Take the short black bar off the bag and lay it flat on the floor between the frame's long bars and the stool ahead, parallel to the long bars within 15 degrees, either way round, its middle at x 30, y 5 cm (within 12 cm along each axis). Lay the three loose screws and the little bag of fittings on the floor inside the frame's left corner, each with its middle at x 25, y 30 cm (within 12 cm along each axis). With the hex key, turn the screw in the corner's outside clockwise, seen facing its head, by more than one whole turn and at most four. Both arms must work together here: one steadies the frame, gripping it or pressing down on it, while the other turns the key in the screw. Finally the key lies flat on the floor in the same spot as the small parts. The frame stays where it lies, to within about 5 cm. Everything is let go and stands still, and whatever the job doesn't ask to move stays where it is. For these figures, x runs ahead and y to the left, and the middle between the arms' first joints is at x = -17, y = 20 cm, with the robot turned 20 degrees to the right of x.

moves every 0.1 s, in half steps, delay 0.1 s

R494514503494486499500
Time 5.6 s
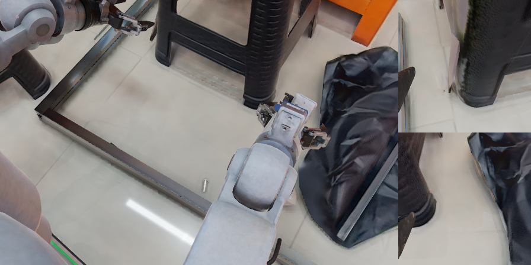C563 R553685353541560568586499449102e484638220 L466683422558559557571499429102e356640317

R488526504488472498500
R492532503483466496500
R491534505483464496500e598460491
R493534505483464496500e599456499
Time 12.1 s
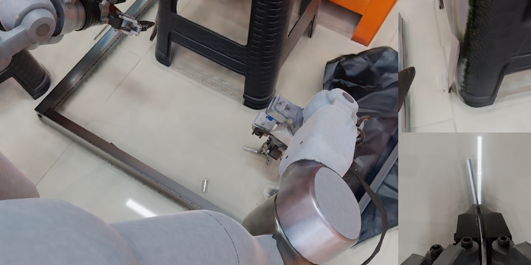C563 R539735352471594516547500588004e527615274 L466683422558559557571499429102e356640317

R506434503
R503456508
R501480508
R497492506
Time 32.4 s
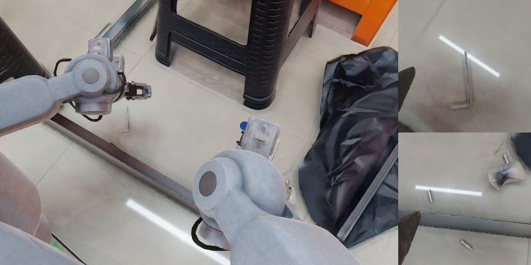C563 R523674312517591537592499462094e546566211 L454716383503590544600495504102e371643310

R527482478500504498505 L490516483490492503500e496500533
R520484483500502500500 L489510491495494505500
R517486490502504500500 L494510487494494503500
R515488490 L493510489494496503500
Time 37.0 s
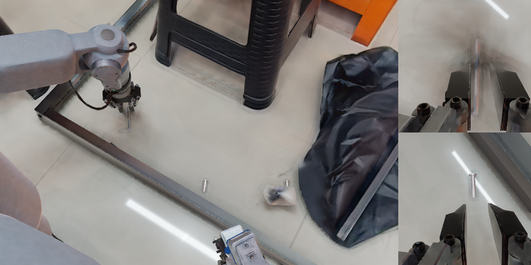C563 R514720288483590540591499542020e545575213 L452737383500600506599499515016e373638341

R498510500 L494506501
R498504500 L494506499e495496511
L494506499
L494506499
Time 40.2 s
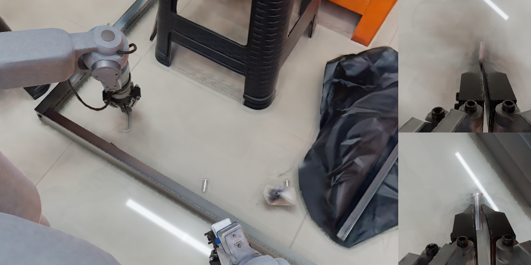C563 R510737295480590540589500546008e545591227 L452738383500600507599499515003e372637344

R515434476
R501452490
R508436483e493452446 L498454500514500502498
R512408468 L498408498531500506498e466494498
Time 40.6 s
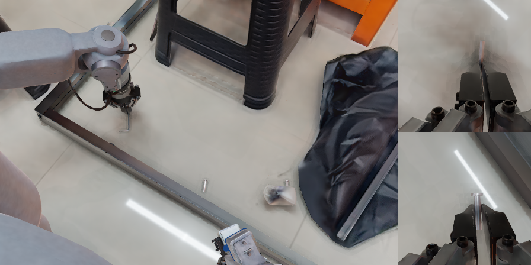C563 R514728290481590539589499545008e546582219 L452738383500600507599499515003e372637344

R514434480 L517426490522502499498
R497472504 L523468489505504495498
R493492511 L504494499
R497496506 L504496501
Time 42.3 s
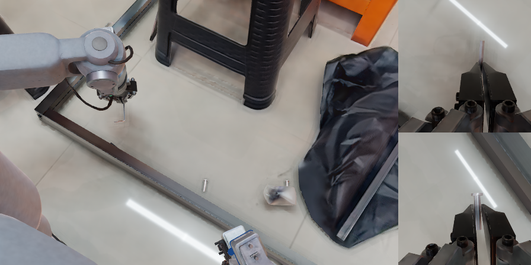C563 R515717286481590539589499545008e544574210 L451724384497597523599499516003e367636344

R464498537 L490466481512502500498
R466498535 L476486485510506501498
R459502542 L454492490516508502498
R443498558 L441496481516510502498
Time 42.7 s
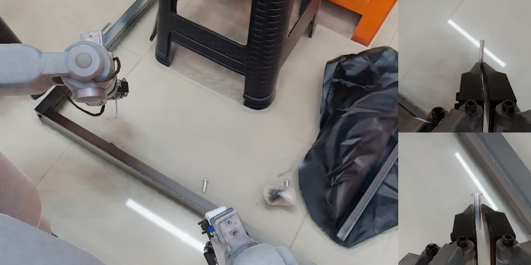C563 R506717297481590539589499545008e546579216 L446716382497593537599498513003e360635342

R464500535 L467498482508508501498
R466500533 L460500485510508501498
R461502541 L444498489518508500498
R445500558e494544533 L423504478516510502498e423474466
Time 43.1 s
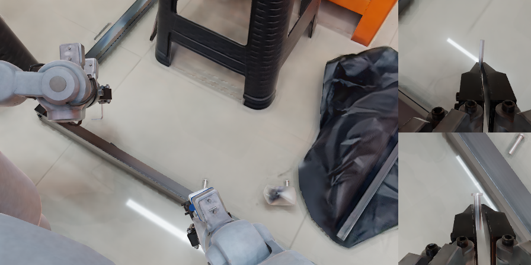C563 R498717306481590539589499545008e546584223 L437715381499588547600497507003e350632340

R464500535e494530517 L455504478508508501498e453486466
R466500533 L451502482510506501498
R461502541 L442496491516508500498
R445500558 L423504480516510502498
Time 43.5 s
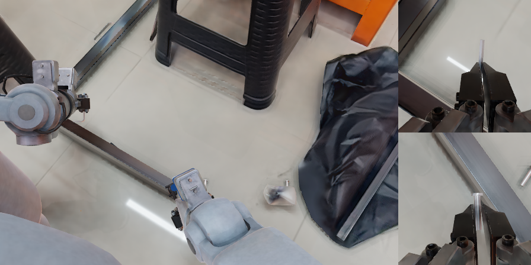C563 R490717314481590539589499546008e545591228 L426715379502582557600496501003e339628336

R468500532 L453504482510506501498e460480473
R470502532502500502493 L457506481498512502498e458472483
R463504541 L454500490496518502498
R447502555 L436498492497522504498
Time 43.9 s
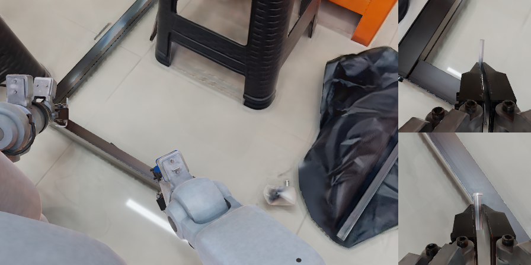C563 R484717322480589540589499546008e544596234 L418715376506579560600496494003e330622333

R468500532 L464500490496514502498
R470502532e496514545 L463500491496514502498
R463504541e492518560 L458498489496520501498
R449500557 L436500488497522504498
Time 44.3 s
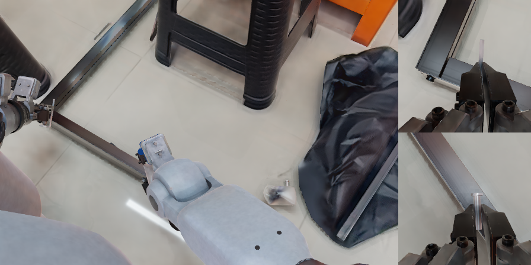C563 R475717332480589541589500545008e542602244 L408715375514581557598498480003e320610338

R472502532 L462502489496514502498
R472502532 L462502489496514502498
R463506541e485514558 L456500488496520502498
R447500555e479514575 L438502486495524505498
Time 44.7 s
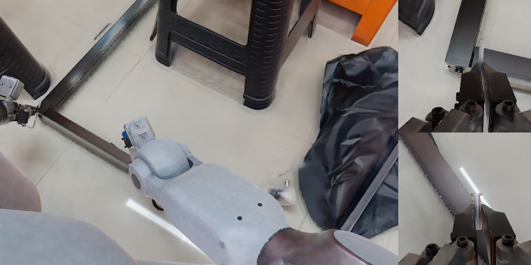C563 R467717340480589540589500545008e539606254 L400715373520582553595498468003e314599344

R474502534 L462502489496514502498
R476504531 L461500491496514502498
R465506541 L454500488496520501498
R449500557502500502493e473508574 L436502488497522504498e489434528
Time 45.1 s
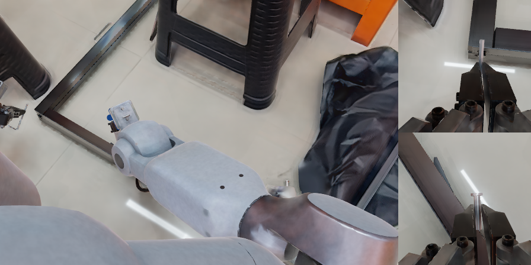C563 R460717349480589540589499546008e535609265 L392715371526584548590498456003e311588349

R472502532e488490560 L458504489497514504498
R478504533 L481502496
R467506543
R449500555
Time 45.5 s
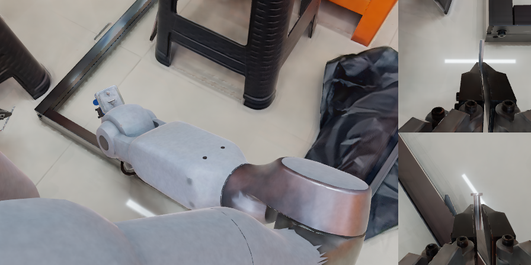C563 R452717357479589541589500546008e531609276 L385715370528585545586499449003e310580353

R474502534e478494551
R474506532e477490553
R469508544
R455504554
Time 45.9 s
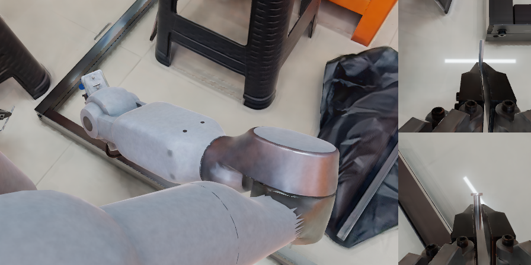C563 R444718366479589541589500546008e525610286 L385715370528585545586499449003e310580353

R462524547
R465544541
R479538525e462508531
R495550509e470510516
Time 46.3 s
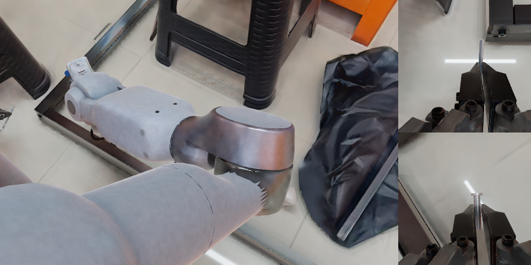C563 R435722375479588542589500546008e515614294 L385715370528585545586499449003e310580353

R504568501
R503578494
R503558492
R505538495
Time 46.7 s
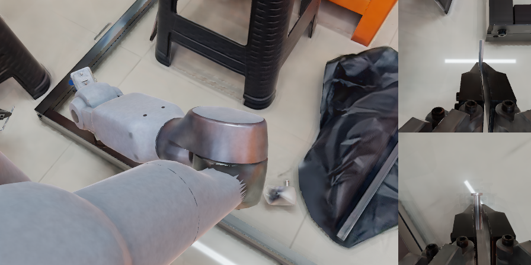C563 R435733376479588542589500546008e509616296 L385715370528585545586499449003e310580353

R504518498
R499508496e497510490
R498504496502500500514e499508490
R499504494500500500511
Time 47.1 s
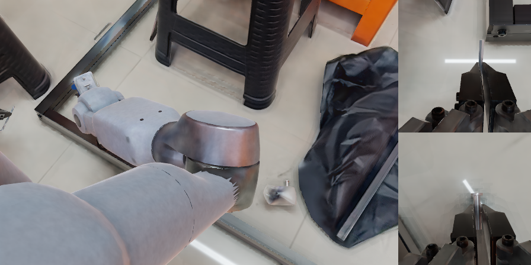C563 R435736377479588542589499546008e507618296 L385715370528585545586499449003e310580353

R501502496500500500509
R501502496
hold
hold
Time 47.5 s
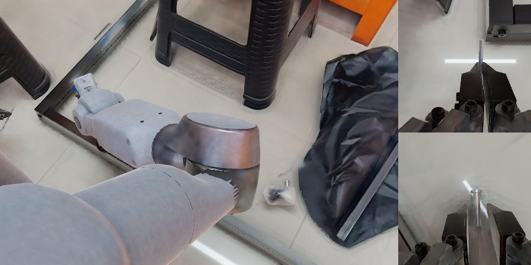C563 R435737376479588542589499546017e507619295 L385715370528585545586499449003e310580353

hold
R505472489
R508446483
R508436487
R499456496
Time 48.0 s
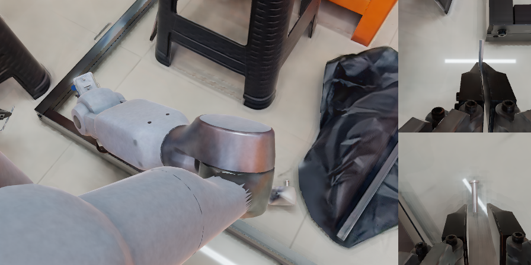C563 R437732374480589542589499545017e511617294 L385715370528585545586499449003e310580353

R499466494
R503468494
R505466495
R504472498
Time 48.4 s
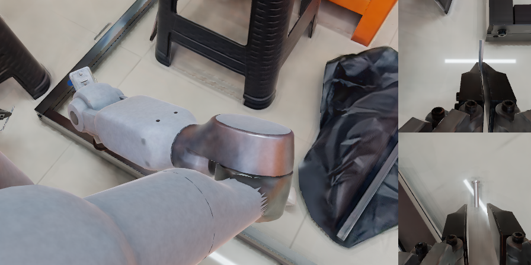C563 R437724372479588542589499546017e516614292 L385715370528585545586499449003e310580353

R504478498
R504480498
R504482498e512480513
R504482499e510478517
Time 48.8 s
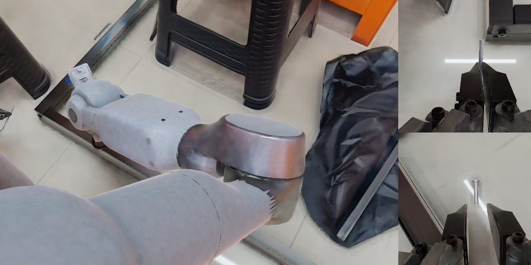C563 R438720370479588542589500546017e519612291 L385715370528585545586499449003e310580353

R504484499
R502488500
R502494500
R502498502
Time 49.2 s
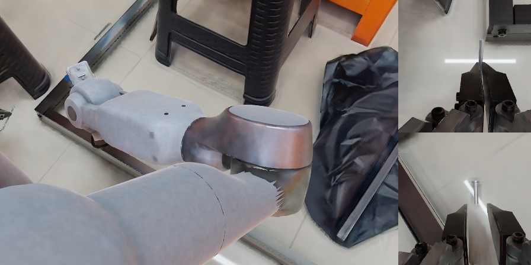C563 R438717370479588542589500546017e521610292 L385715370528585545586499449003e310580353

hold
hold
hold
Le500500500
Le500500500
Le500500500
Le500500500
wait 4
R526496483498506500500
R550494463496512501500
R563496454494516503500
R531494472496508502500
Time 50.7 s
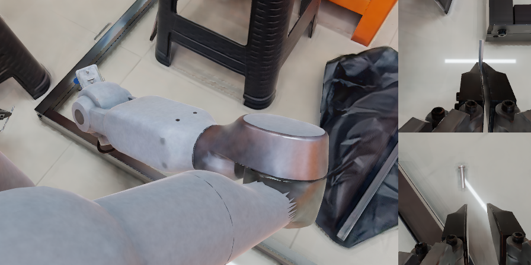C563 R445717366482589541591500541017e525609289 L385715370528585545586499449003e310580353

R531494472496508502500e526480485
R544492462496512502500e535474477
R567496455496514501500
R536496469496508501500
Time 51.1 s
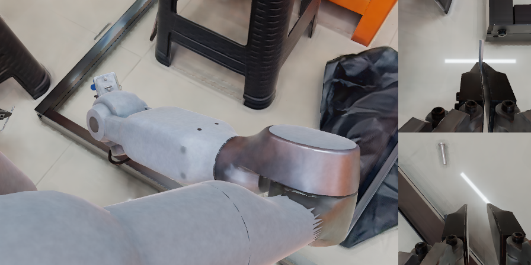C563 R454716359484590540594502533017e531605283 L385715370528585545586499449003e310580353

R534496469496508502500
R544494462496512502500
R563494454496516501500e535472457
R533494472498508502500e522476481
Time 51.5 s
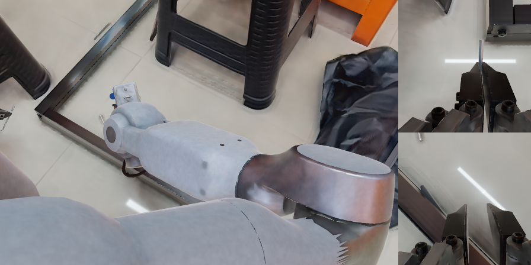C563 R463715352486591539597504525017e537602275 L385715370528585545586499449003e310580353

R535494471496508502500
R545494462496512502500
R561494454496514501500
R535496471496508501500
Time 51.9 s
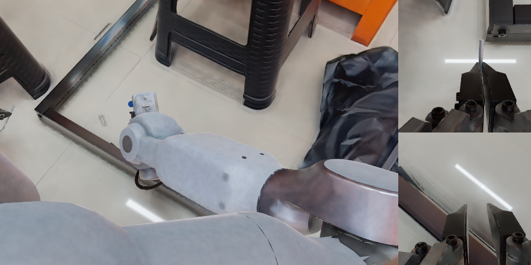C563 R472714346488592538598506517017e541598269 L385715370528585545586499449003e310580353

R535496471496510502500
R546494464496512502500
R563494454496516502500
R533494472498510502500
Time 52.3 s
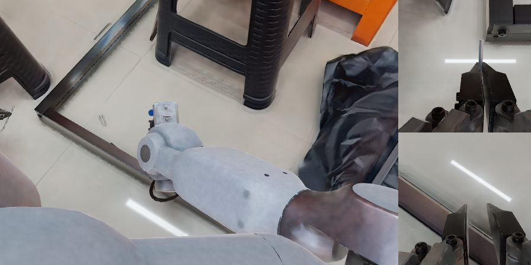C563 R482713339491593536599507509017e545594261 L385715370528585545586499449003e310580353

R534496469496508502500
R544494462496512502500
R563494454494516501500
R532496470496508502500
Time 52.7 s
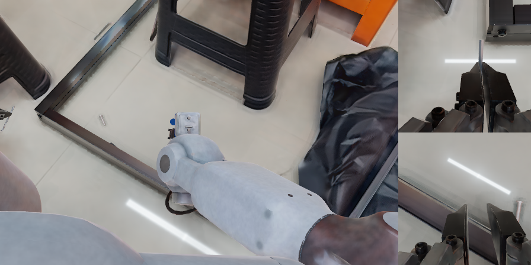C563 R491712332492594535600508500017e548590252 L385715370528585545586499449003e310580353

R535498473496510502500
R540500469496512502500
R546500468496514501500
R526500481498508500500
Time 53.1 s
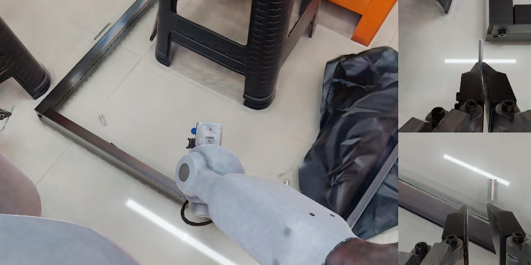C563 R498712326494594532599509493017e549587246 L385715370528585545586499449003e310580353

R513512494
R506522501
R506528499500502502500
R504524498
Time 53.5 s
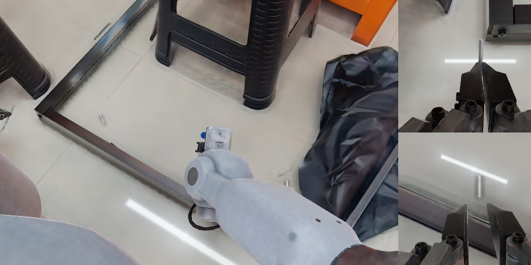C563 R503714325495595532599509489017e549587244 L385715370528585545586499449003e310580353

R504520498
R500518500
R500518498
R502516498
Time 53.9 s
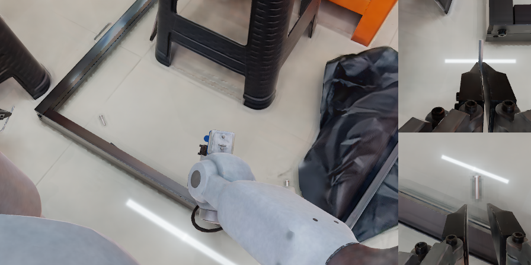C563 R504718325495595532599510488017e549588245 L385715370528585545586499449003e310580353

R502516498
R500510498
R498504496
R496502497
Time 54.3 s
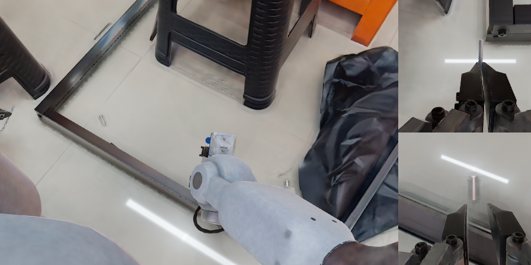C563 R504720325495595532599509488017e548589246 L385715370528585545586499449003e310580353

R496502497
R496502497
R498502498
R498500498
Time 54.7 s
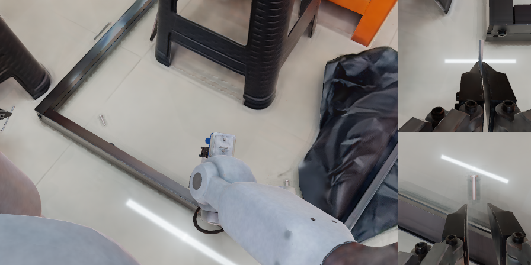C563 R504720325495595532599510488017e548589246 L385715370528585545586499449003e310580353

hold
hold
hold
hold
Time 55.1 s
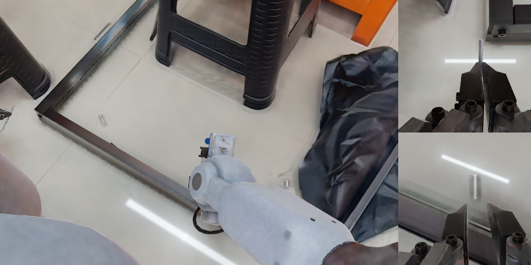C563 R504720325494595532599510489017e548590247 L385715370528585545586499449003e310580353

R499530508498502500500
R498558516498504500500
R498554516
R502554516
R501560522
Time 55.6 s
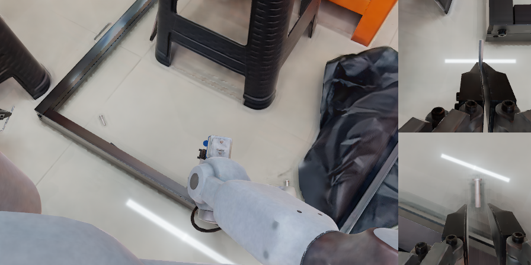C563 R503729328494595531599510487017e546595251 L385715370528585545586499449003e310580353

R500548516e478538517
R505530507e486524504
R502512504
R501504504
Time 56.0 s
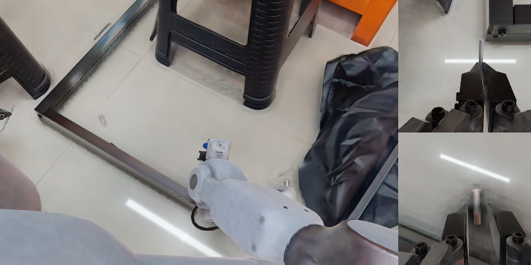C563 R503736330495595532599510487017e543600254 L385715370528585545586499449003e310580353

R500500500
R500500500
hold
hold
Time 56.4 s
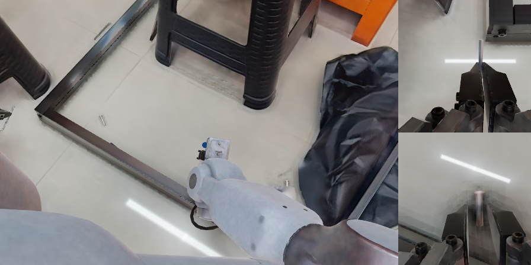C563 R503736330495595532599510487017e543601254 L385715370528585545586499449003e310580353

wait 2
R502502500
R502504500
R500504500500500500482
R500502500500500500482
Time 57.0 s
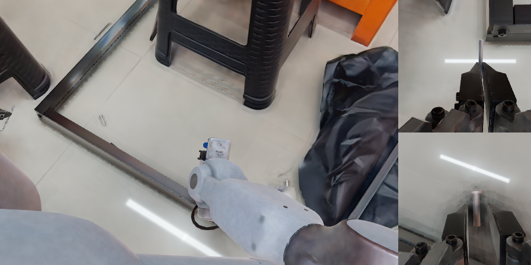C563 R503737330495595531599510487014e543601254 L385715370528585545586499449003e310580353

R498502500500500500490
R496500501500500500493
R496500501500500500493
R498500500500500500493
R500460486
R505418473
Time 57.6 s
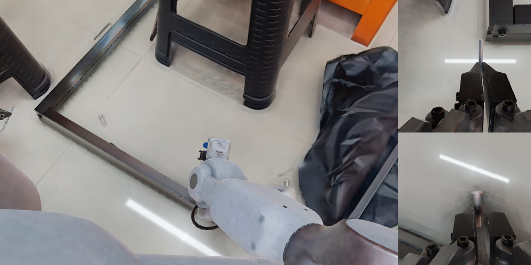C563 R503736330495595531599510487007e543599253 L385715370528585545586499449003e310580353

R508392471
R503388473
R496432488e512468452
R496474502e501494478
